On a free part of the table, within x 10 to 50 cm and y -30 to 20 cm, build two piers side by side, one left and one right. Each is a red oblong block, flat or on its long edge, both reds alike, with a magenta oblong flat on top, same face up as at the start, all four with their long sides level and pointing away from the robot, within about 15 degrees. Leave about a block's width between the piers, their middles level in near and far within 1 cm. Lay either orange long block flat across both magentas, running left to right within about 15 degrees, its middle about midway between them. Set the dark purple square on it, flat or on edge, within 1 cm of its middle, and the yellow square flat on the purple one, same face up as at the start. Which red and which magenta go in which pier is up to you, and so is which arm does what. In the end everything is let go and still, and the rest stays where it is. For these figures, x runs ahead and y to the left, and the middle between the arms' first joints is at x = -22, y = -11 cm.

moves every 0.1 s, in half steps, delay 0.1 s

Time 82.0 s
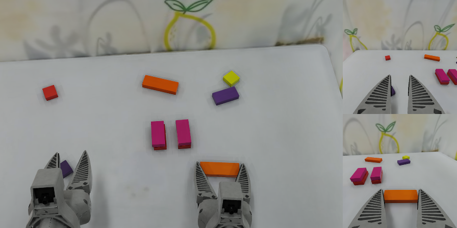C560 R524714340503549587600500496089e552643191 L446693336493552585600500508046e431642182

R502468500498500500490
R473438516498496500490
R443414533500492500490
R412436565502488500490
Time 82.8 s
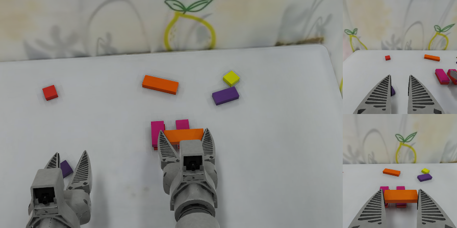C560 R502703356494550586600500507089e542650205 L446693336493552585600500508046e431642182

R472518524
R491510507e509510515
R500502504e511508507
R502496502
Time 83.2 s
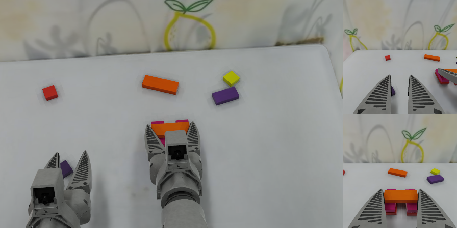C560 R496706360492551586600500509089e540653212 L446693336493552585600500508046e431642182

R498498500
hold
R498502500
R498508502
R498506502
R500504500
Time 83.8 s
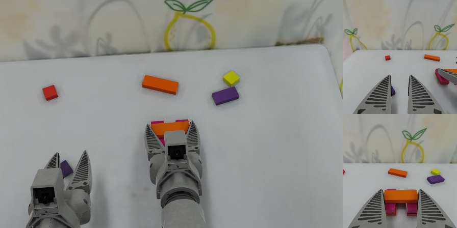C560 R496707361492550586600500509089e541653212 L446693336493552585600500508046e431642182

Re514506505
Re514506505
R502500500502500500524 L496510500500492500500
R500502500500500500524 L490518499498482500500
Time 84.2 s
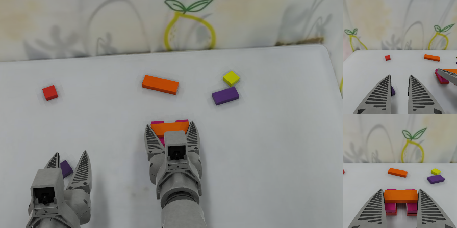C560 R496707361492550586600500509091e542654213 L446693336492552585600500509046e433643182

R500486498500500500517 L478534498496458500505
R500468500 L470542499494440499505
R533456531500494500500 L472540502492438495505
R536474529e526518522 L483520507496464496500e568530546
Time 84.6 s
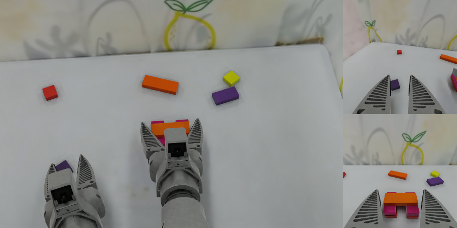C560 R497703362491550586600500510111e542654213 L442700335468555577592500538050e446649187

R521486518e519512516 L495502508500488498500e504514522
Re506504504 L500498504e475506510
R533480531500494500500 L492514501498478500500
R533480531500494500484e520514524 L492514501498478500500e531516533
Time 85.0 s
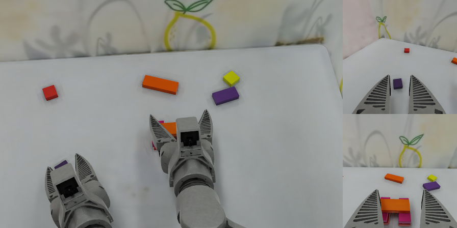C560 R501701365489551586599500512111e545656216 L439702335458557571586500550052e452653193

R561492557502488500484 L497510506500486498500
R537506539500488502493e541520534 L498504504500494500500e503506512
R567504560504484498500 L500510502500492500500
R578514577502474500485 L500506502
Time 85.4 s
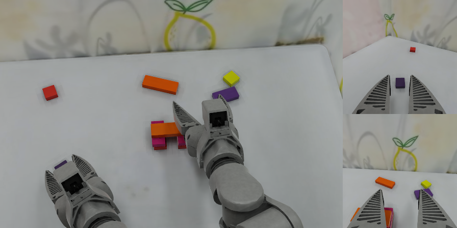C560 R511701374483551585598501519094e553660224 L438705335452557567581500559052e456655197

R612514600502472496485
R594508592502476498476
R589506586504482498485
R557502557502490498494
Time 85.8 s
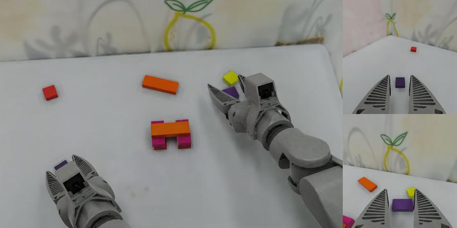C560 R530705390468551580593501536065e570663239 L438705335451557566580500560052e457655198

R535498535
R511494517
R505494508
R501492506
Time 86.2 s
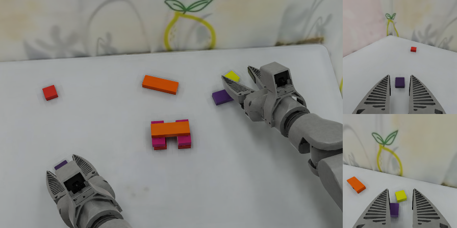C560 R536706396467551579592500539062e575662245 L438705336451557566580500560052e457655198

R502492504
R502492504
R502492504
R500494504
R500496504
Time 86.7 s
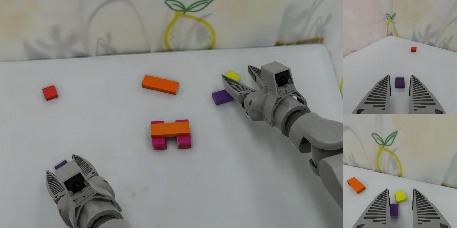C560 R536705396467551579592500539062e575662245 L438705336451557566580500560052e457655198

hold
hold
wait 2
L491520511
L482542523
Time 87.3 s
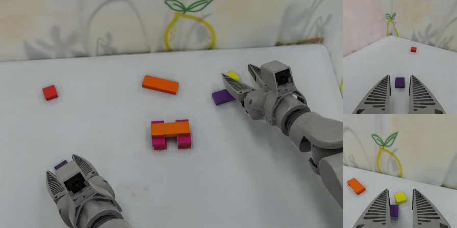C560 R536705397466550580592500539062e575662246 L438706336451557566580500560052e457655198

L484546523
L495540516e507504513
L499524508e510502505
L498508502
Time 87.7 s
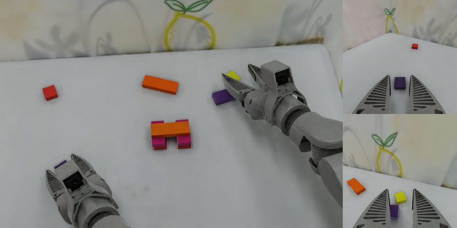C560 R536705397466550580592500539062e575662246 L436713339451557566580500560052e457656201

L498504500500500500494
L498508500500500500494
L498508500
L496502500
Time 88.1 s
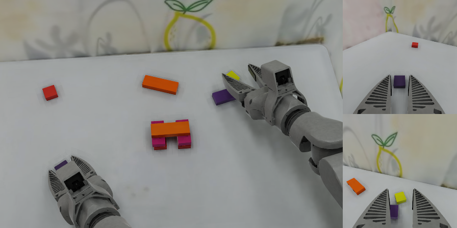C560 R536705397467550580592500539062e575662246 L436715339451557566580500560046e457656201

L496500502500500500473
L498500502500500500473
L498500500500500500489
L498502500500500500492
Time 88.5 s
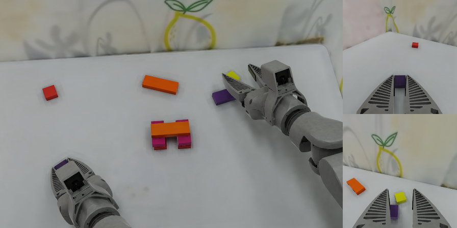C560 R536705397467550580592500539062e575662246 L435715339451557566580500560029e457656201

L498502500500500500492
L500502500500500500492
L500482500
L500464500
L526424506500508500490
L549396514498516500490
